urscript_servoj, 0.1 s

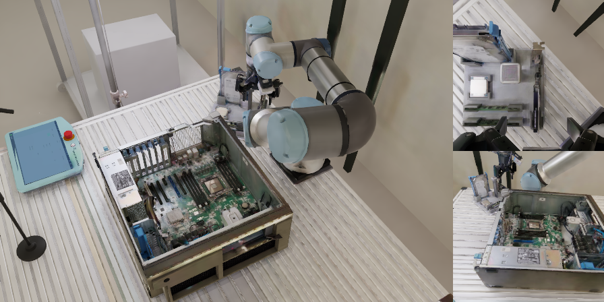R joints -20 -138 149 -103 -91 -157, 52 -211 137, -5 -2 -100, -71 71 2, 87. Camera 739 745 1147, -35 -59 -73, -86 51 0
servoj([-0.3574, -2.4113, 2.5935, -1.8017, -1.5839, -2.7414])
rq_move(5)

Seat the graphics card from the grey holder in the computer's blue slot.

servoj([-0.3850, -2.3894, 2.6311, -1.8618, -1.5824, -2.7779])
rq_move(121)
